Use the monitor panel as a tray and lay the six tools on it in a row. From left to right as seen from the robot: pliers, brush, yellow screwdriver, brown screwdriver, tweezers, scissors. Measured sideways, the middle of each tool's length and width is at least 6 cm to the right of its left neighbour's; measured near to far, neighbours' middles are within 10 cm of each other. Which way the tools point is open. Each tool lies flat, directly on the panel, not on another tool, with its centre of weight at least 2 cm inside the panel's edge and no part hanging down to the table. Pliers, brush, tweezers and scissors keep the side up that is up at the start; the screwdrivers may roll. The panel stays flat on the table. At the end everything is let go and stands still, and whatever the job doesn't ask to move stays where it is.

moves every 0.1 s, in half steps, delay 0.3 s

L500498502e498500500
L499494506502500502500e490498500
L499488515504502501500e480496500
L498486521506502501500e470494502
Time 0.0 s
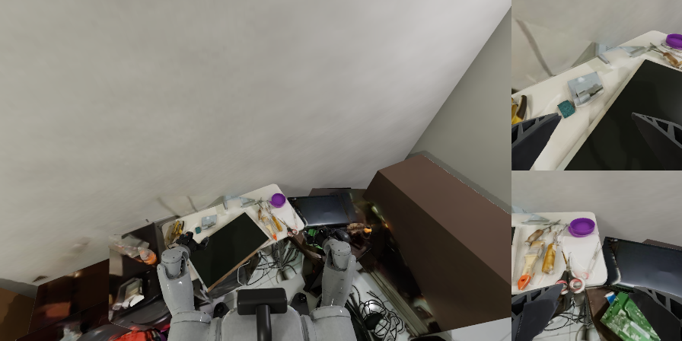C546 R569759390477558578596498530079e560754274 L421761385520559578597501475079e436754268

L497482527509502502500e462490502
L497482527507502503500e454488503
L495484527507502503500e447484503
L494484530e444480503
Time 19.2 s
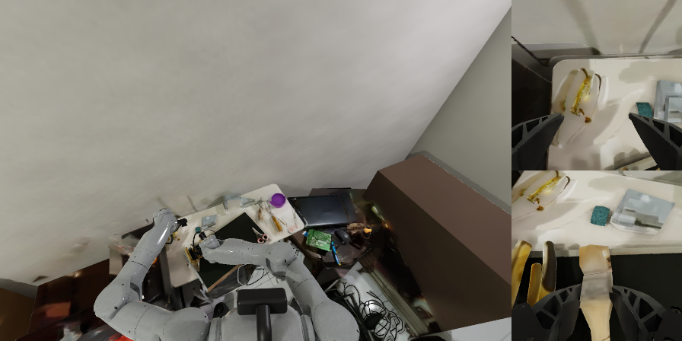C546 R427782379469584544581499558035e521709332 L385763399484590541593500537073e383698294

R498504498
hold
hold
hold
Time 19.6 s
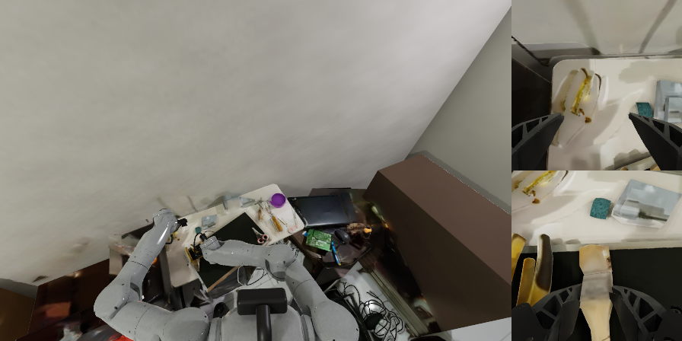C546 R427785379469585543582500558035e520711331 L385763399484590541593500537073e383698294

hold
hold
hold
R500500498498500500514
R500500498498500500512
R500500498500500500509
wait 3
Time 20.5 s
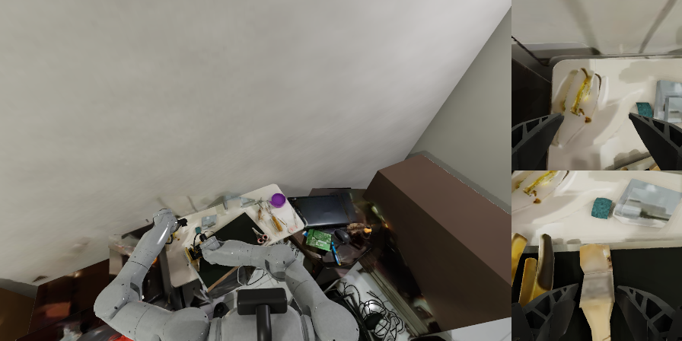C546 R427785378469585543582500558045e520711331 L385763399484590541593500537073e383698294

R502470502
R503440504
R540432525500502500500
R580440541500506500500
R610468557500510500500
R612490557498510500500e595510515
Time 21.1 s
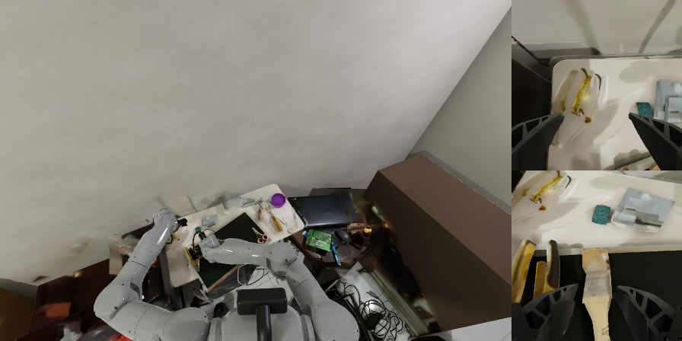C546 R428778378469585543582500558045e524710333 L385763399484590541593500537073e383698294

R618500555498510498500e593514507
R617504552498510498500
R617504554498508498500
R617502554498508498500
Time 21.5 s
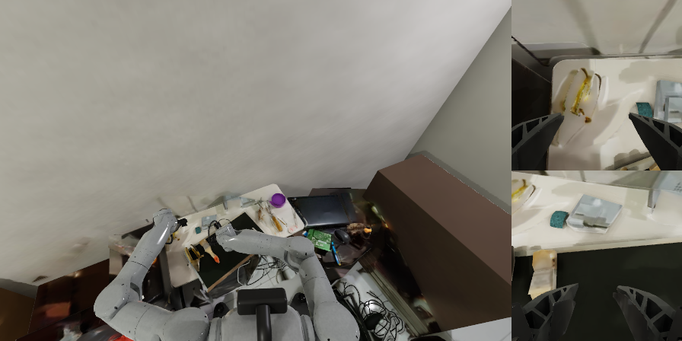C546 R449773389472586544585500553045e541708338 L385763399484590541593500537073e383698294

R620498557500510500500
R618498555500510500500
R620500555498510498500
R618500555498508498500
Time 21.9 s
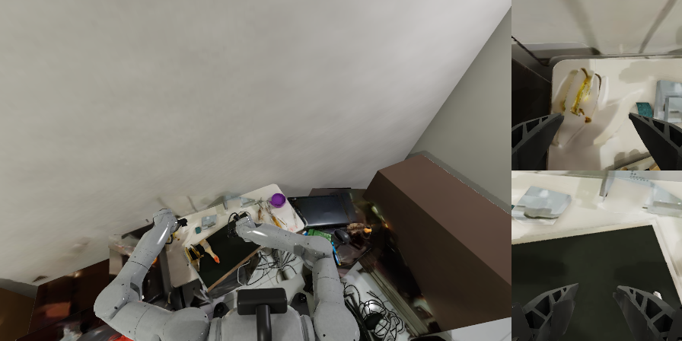C546 R473774399476587544588501548045e558708338 L385763399484590541593500537073e383698294

R620500559500510498500
R622500559500512498500
R620502555500510498500
R620506555500510498500
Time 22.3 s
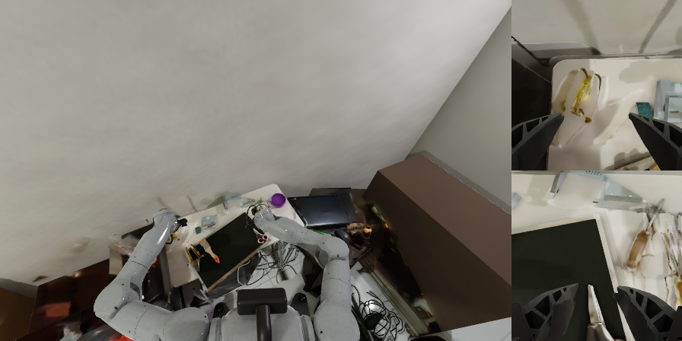C546 R496774410478587543590501543045e572705336 L385763399484590541593500537073e383698294

R594520542498508498500
R567530529497506496500
R531522512
R509508502
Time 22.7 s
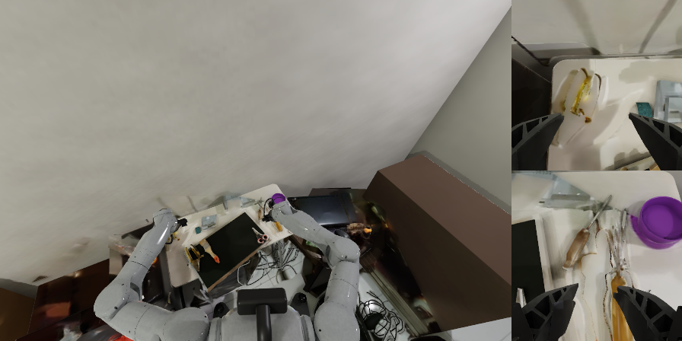C546 R519776420481588544593501537045e579703333 L385763399484590541593500537073e383698294

hold
hold
hold
R501522496500506500500
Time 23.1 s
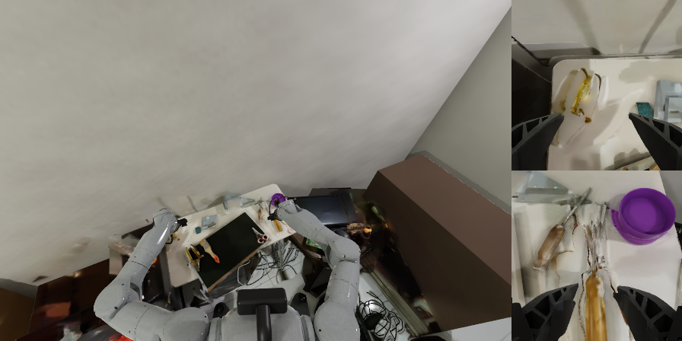C546 R525779423484588544594500535045e579703333 L385763399484590541593500537073e383698294

R502544491500510500500
R502548491
R501538496
R502524500
R500518500
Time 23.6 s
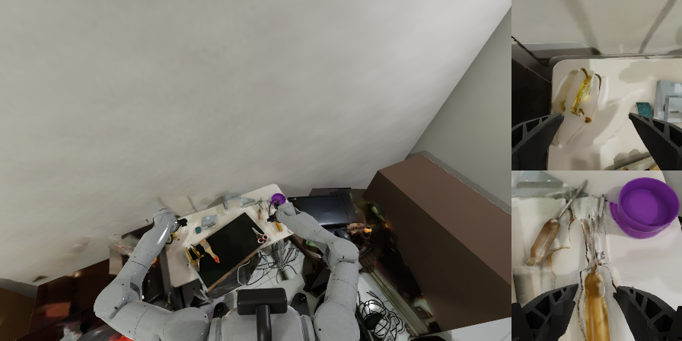C546 R525784422485588545595500531045e579705333 L385763399484590541593500537073e383698294

R500508500
hold
hold
hold
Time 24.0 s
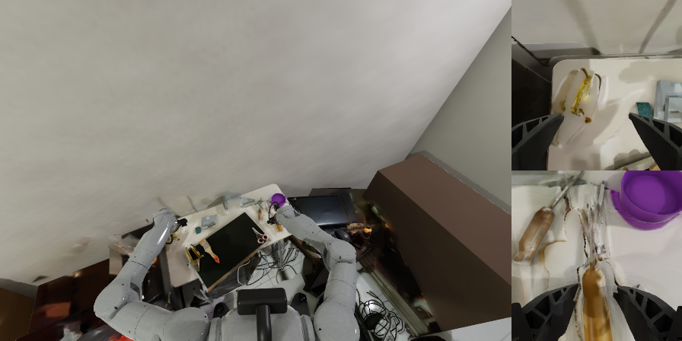C546 R525789422486588544595500531045e577707333 L385763399484590541593500537073e383698294

hold
R502502500500500500460
R502502500500500500460
R502500500500500500469
R502500502500500500477
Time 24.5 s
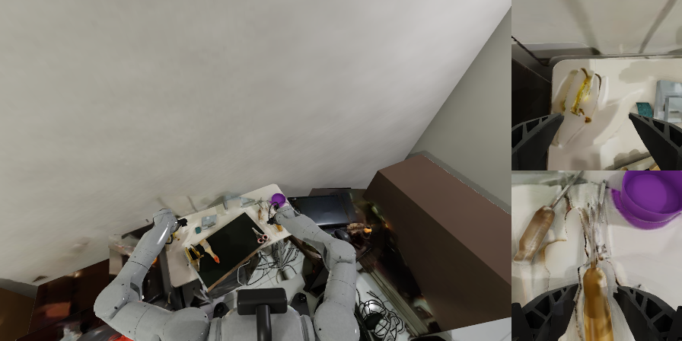C546 R525789422485588544595500531038e577707333 L385763399484590541593500537073e383698294

R500500502500500500477
R500500500500500500477
R500486500
R500472500
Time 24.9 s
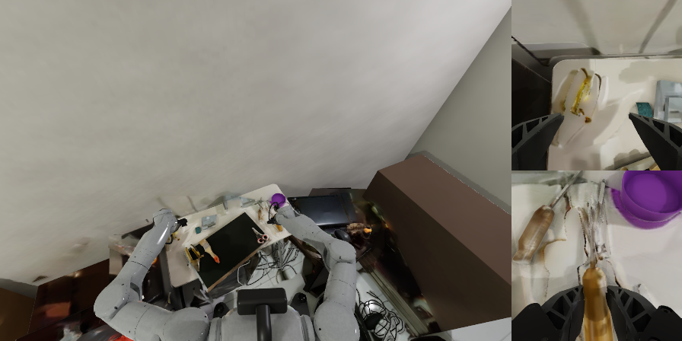C546 R525789422485588544595500531023e577707333 L385763399484590541593500537073e383698294

R499448504
R499432506
R499452506
R499480506
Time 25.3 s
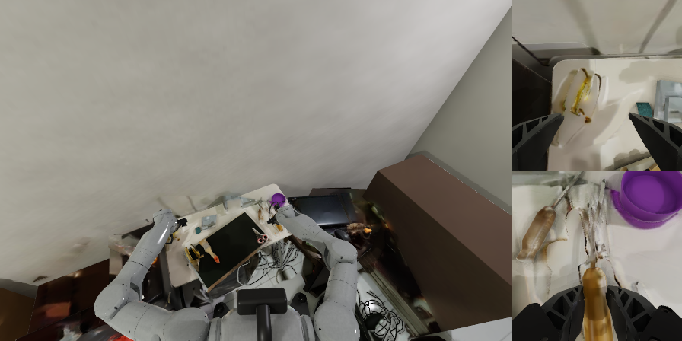C546 R526786421486589544595500531023e578706333 L385763399484590541593500537073e383698294

R498496502
R498496500
R498496500
R498496500
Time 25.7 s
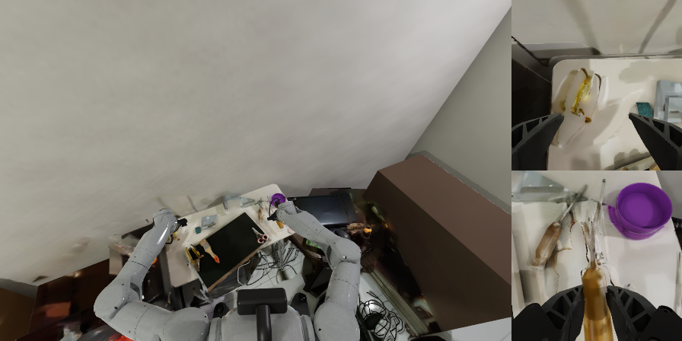C546 R526779422486588544595500531023e580703333 L385763399484590541593500537073e383698294

R498496502
R498496502
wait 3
R478492482500496500490
R456484466500492500490
R428478445500488502490
R415476432500486502490
R400482422500484502490
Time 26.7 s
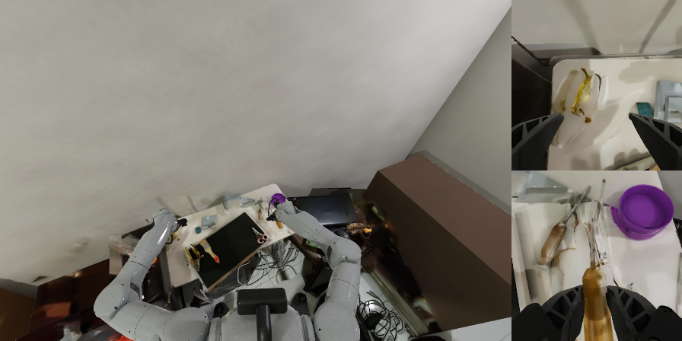C546 R523778420485588544595500532023e580703333 L385763399484590541593500537073e383698294

R400488422500484500490
R396496419498482500490e472500514
R396502419500482502490e466502515
R400502422502482500490
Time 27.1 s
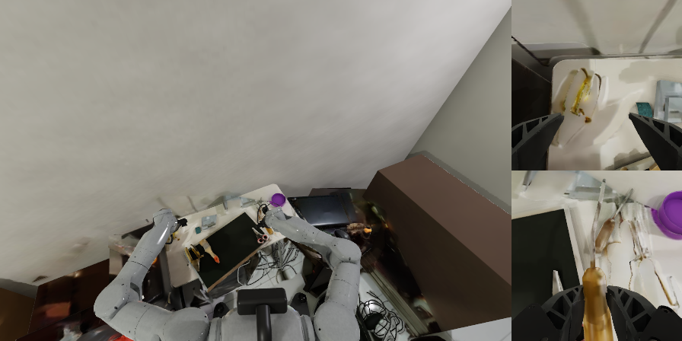C546 R506773407481588543591500541023e579704333 L385763399484590541593500537073e383698294

R400502421500484500490
R398504419498484500490
R397504417498482500490
R399508417498484500490
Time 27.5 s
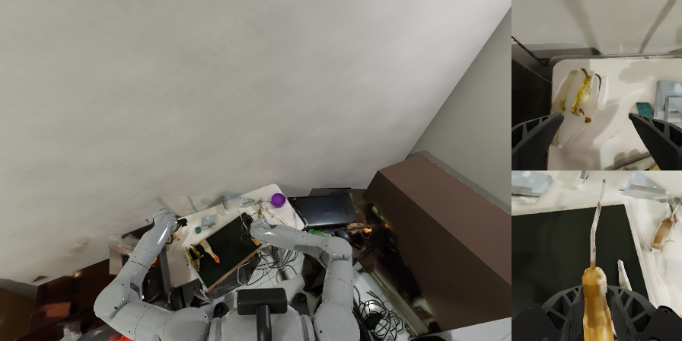C546 R485772391476588541586500551023e572705335 L385763399484590541593500537073e383698294

R401514416498484500490
R426534438498486500490
R453552461500490500490e463538487
R482554481e483536485
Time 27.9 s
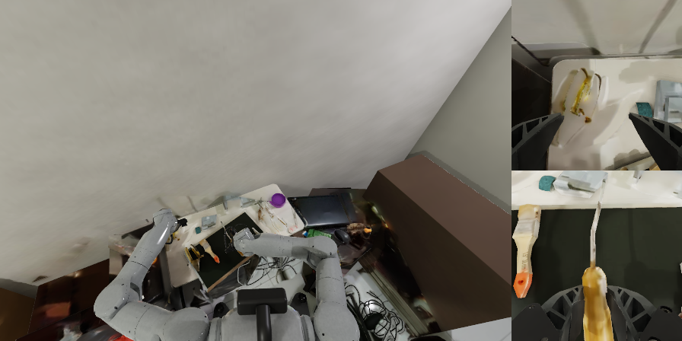C546 R464773375472588538580500560023e560708337 L385763399484590541593500537073e383698294

R492546483
R501530496
R501522496
R499512496
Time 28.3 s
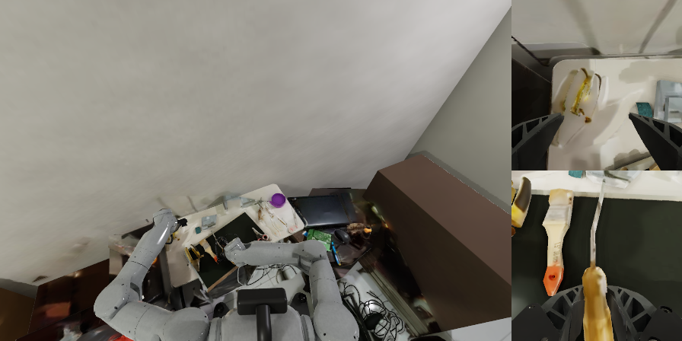C546 R456781369469588536576500565023e553714336 L385763399484590541593500537073e383698294

R499506496
R499504496
R500504498
R500504498
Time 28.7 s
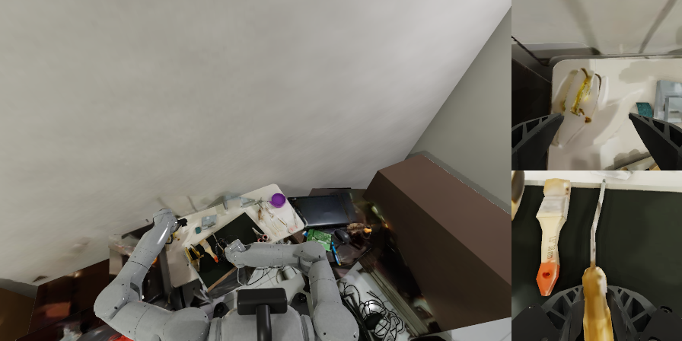C546 R456784368470588536576500565023e552715335 L385763399484590541593500537073e383698294

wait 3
R500500498500500500515
R500500498500500500515
R500500500500500500512
hold
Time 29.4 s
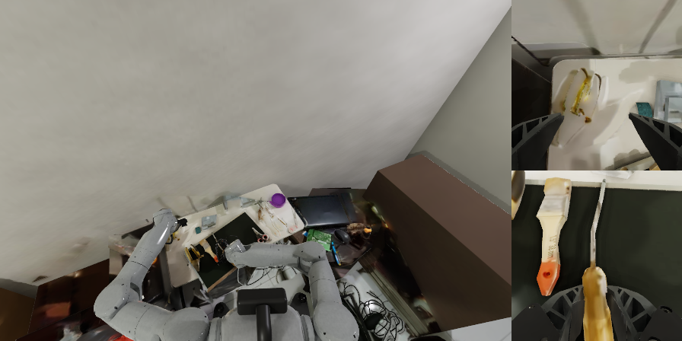C546 R456784368469588536576500565024e552715335 L385763399484590541593500537073e383698294

hold
hold
hold
R500470502
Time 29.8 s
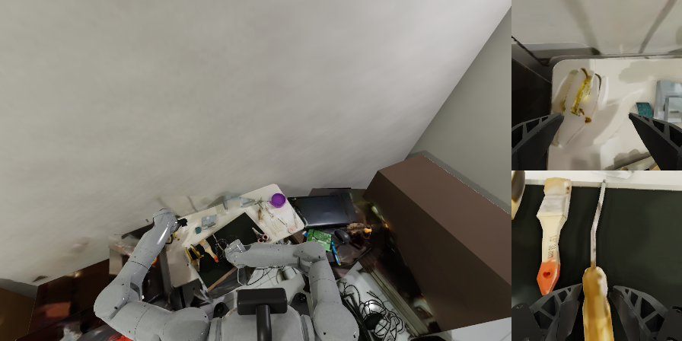C546 R456785368469588536576500565037e552715336 L385763399484590541593500537073e383698294

R502442502
R523432544502512502500
R549440580505524503500
R568468604507530503500
R572492610506530501500
R576502611504530501500
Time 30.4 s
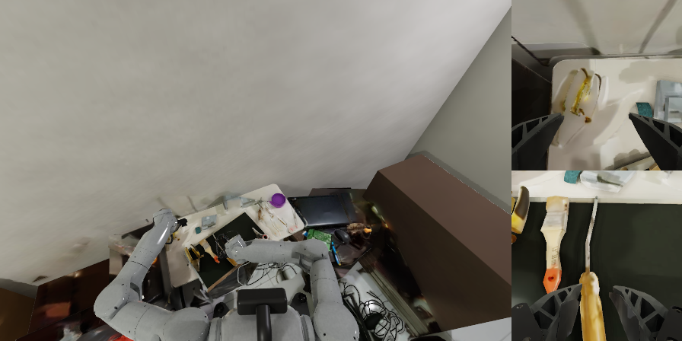C546 R459775372471588537579501561037e554712337 L385763399484590541593500537073e383698294

R574500611504530501500e513506495
R576502611504532501500e505508495
R572508604503532504500
R573506606504530501500
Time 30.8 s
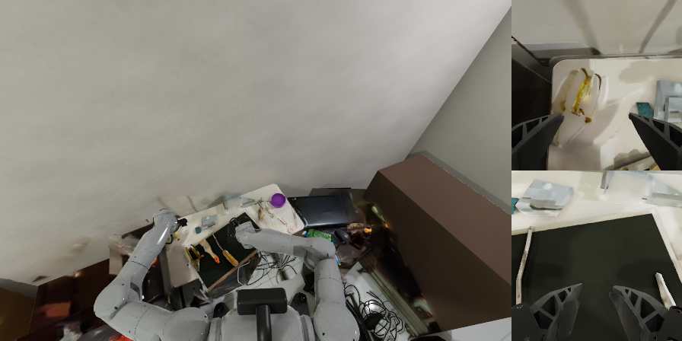C546 R473773394479586546590499543037e559710337 L385763399484590541593500537073e383698294

R573502607504530501500
R569502606505530503500
R571506606504530501500
R555518579504524501500
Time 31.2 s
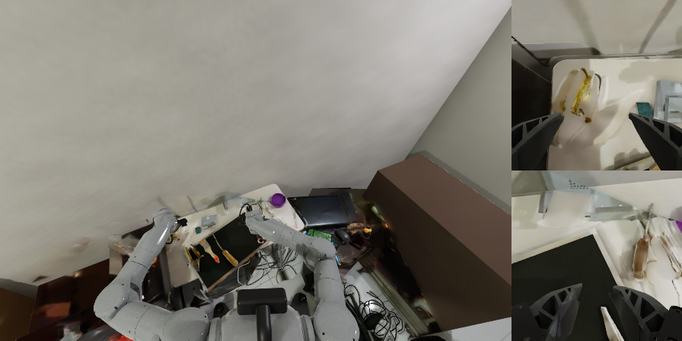C546 R488775416489585552597499523037e558710337 L385763399484590541593500537073e383698294

R538526556504518501500
R518520527500510500500
R507506507
hold
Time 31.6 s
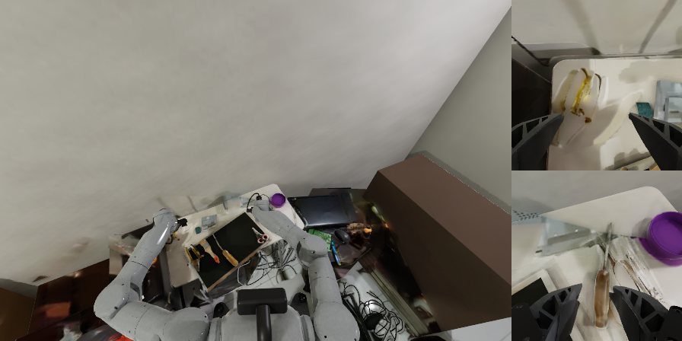C546 R500778434497583556600501504037e551708339 L385763399484590541593500537073e383698294

hold
R502498502
R502498502
R502498502
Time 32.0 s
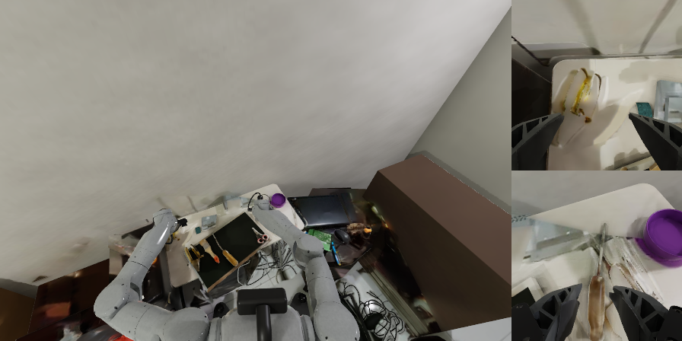C546 R501780436499583556600501501037e547708339 L385763399484590541593500537073e383698294

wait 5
R502520500500508500500
R506542499500514500500
R499548494500508500500
R495542495
R495530497
R497522495
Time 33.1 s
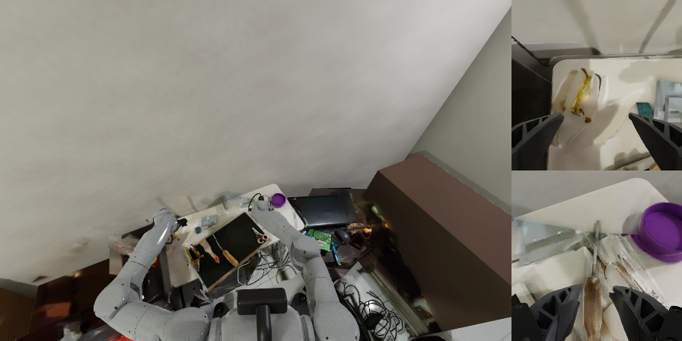C546 R503784436502583556600501495037e544709338 L385763399484590541593500537073e383698294

R497512496
R495506497
R494504499
R494504499
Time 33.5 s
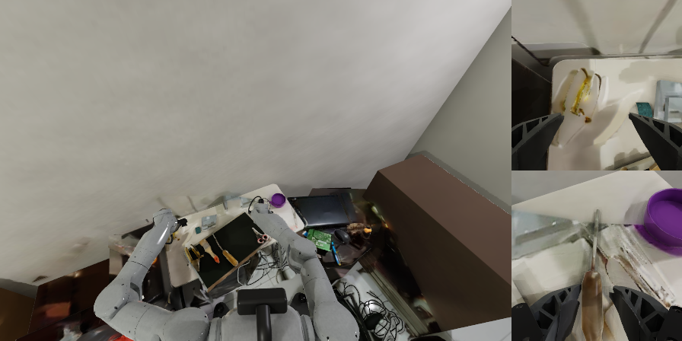C546 R503789436503583556600501495037e541711337 L385763399484590541593500537073e383698294

R495502497
R495502497
hold
hold
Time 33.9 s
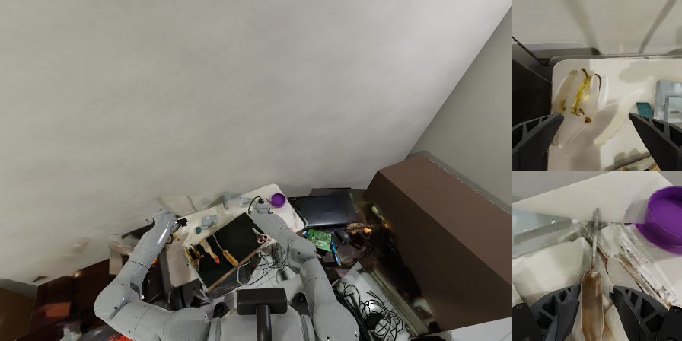C546 R502789436502583556600501495037e540711337 L385763399484590541593500537073e383698294

hold
hold
hold
R498500500500500500463
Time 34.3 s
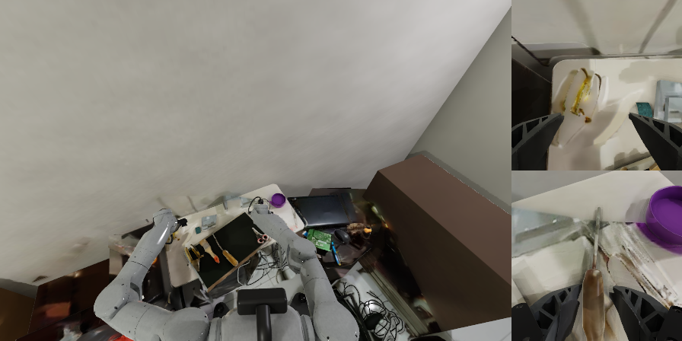C546 R502789436502583556600501495037e541711337 L385763399484590541593500537073e383698294

R500500500500500500463
R500500500500500500478
R500500500500500500484
R502500502500500500484
R502500502500500500484
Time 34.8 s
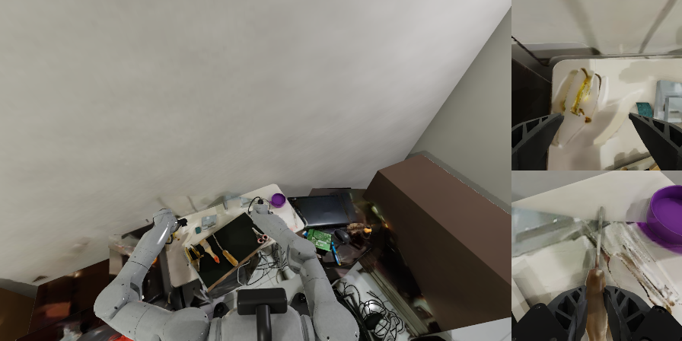C546 R502789436502583556600501495017e540711337 L385763399484590541593500537073e383698294

R500484500
R500470500
R498450502
R499436504
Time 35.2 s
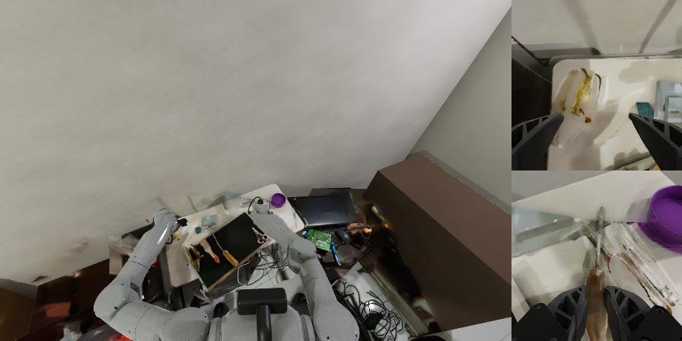C546 R502789436502583556600500495017e541711337 L385763399484590541593500537073e383698294

R499456504
R497482505
hold
hold
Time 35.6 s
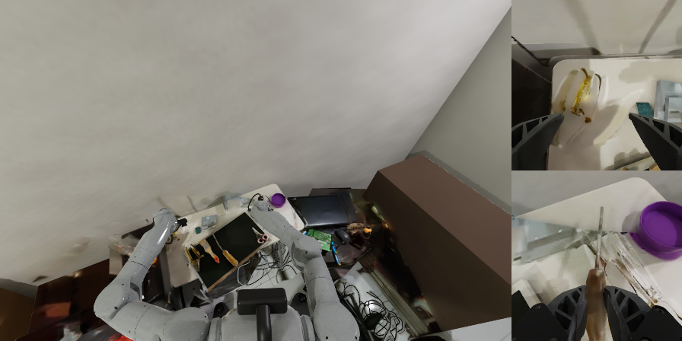C546 R502781436503583556600500495017e546709338 L385763399484590541593500537073e383698294

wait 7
R487488476500490500490
R476478452500480500490
R461478420500468500490
R450478398500460500490
R444488387500456500490
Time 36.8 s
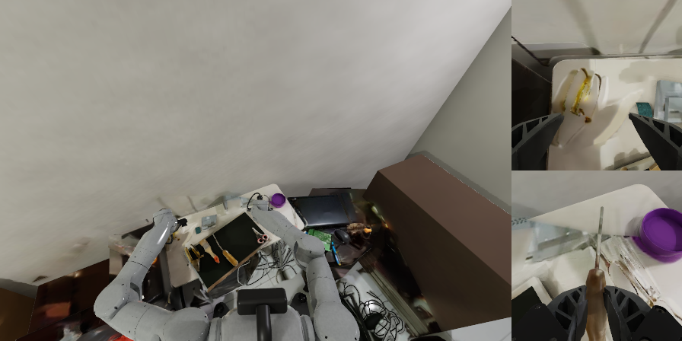C546 R500777433500583556600501500017e550709338 L385763399484590541593500537073e383698294

R446496385500456498490
R447504382498458498490e540522477
R443504383498458500490e532524479
R443510383498458502490
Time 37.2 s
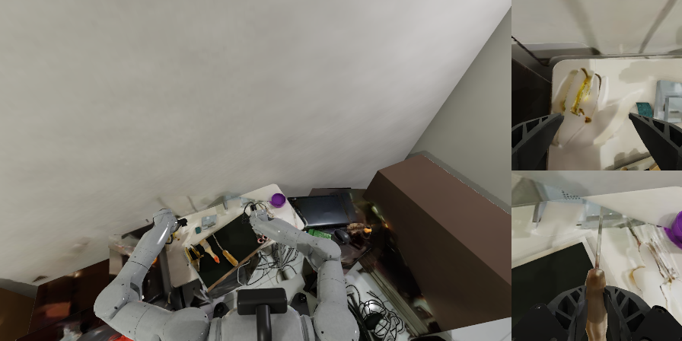C546 R489773413484582554596500528017e565710336 L385763399484590541593500537073e383698294

R446512385500456500490
R461534410500464498490
R473552436500474498490
R491554467498488498490
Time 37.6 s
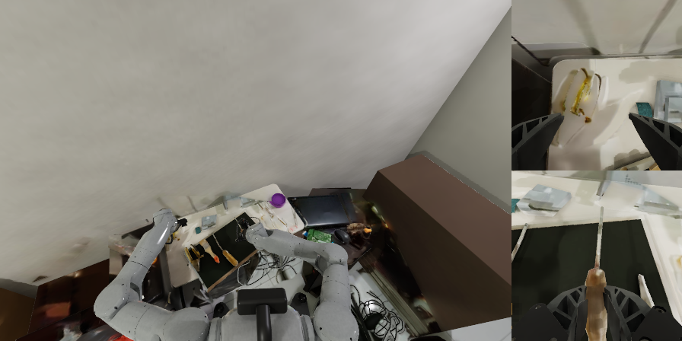C546 R477773389468583546583501556017e571713332 L385763399484590541593500537073e383698294

R497544486
R502530498
R501524494
R499512496
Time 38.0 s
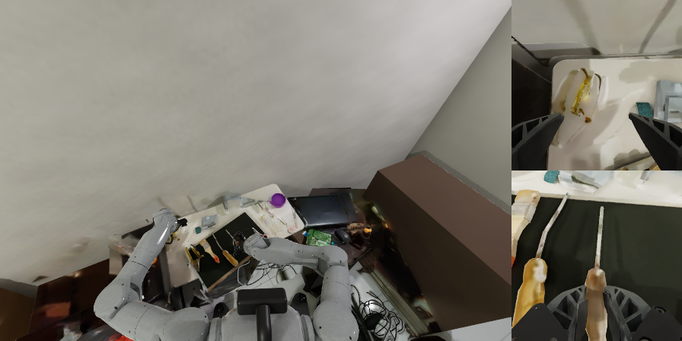C546 R472781379461583541573500569017e571716331 L385763399484590541593500537073e383698294

R499506496
R500504498
R502504498
hold
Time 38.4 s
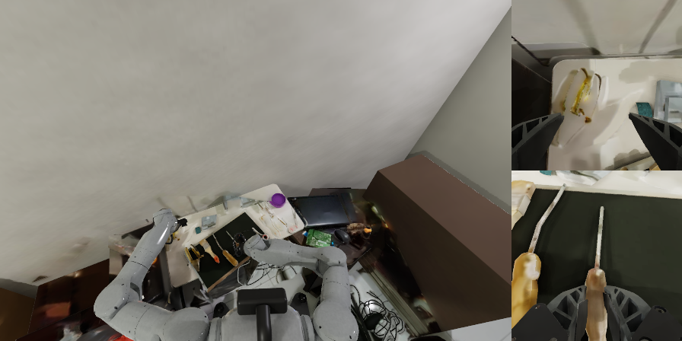C546 R473784379462583541573500569017e571717331 L385763399484590541593500537073e383698294

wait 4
R500500500500500500515
R500500500500500500515
R500500500500500500512
hold
